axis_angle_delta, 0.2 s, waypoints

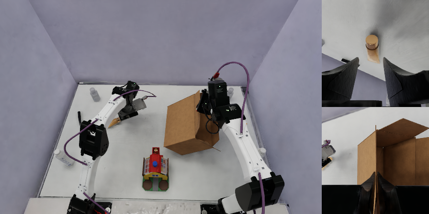R 407 -189 274, 74 17 -65, -6 -94 -32, 3. L 468 218 76, 21 20 -96, -85 -45 -28, 49. Camera -86 -35 980, 56 2 -83, 2 -100 -1

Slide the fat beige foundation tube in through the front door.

right position: 1.0 3.7 -0.9; rotation: -0.82 -0.03 -0.57 10.3; gripper: 0.0
left position: 0.2 0.3 -0.6; rotation: 0.99 -0.06 -0.08 2.8; gripper: 4.9
